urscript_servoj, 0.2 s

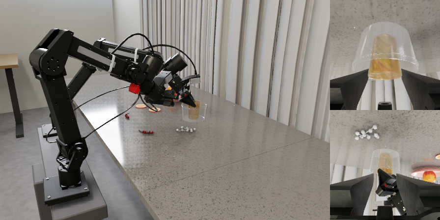R joints 18 80 53 -11 -6 -10, 384 -101 118, 70 34 -62, -48 87 -7, 36. L joints -28 132 117 -36 1 -1, 541 -15 73, 59 -28 -76, 44 90 0, 55. Camera -31 -1004 457, 38 86 -34, 91 -41 0
servoj([0.3206, 1.3935, 0.9262, -0.1837, -0.0990, -0.1668]) # right
rq_move(144) # right
servoj([-0.4843, 2.2959, 2.0448, -0.6211, 0.0147, -0.0098]) # left
rq_move(86) # left

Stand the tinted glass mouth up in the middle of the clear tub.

servoj([-0.4887, 2.2932, 2.0628, -0.6412, 0.0112, -0.0190]) # left
rq_move(210) # left
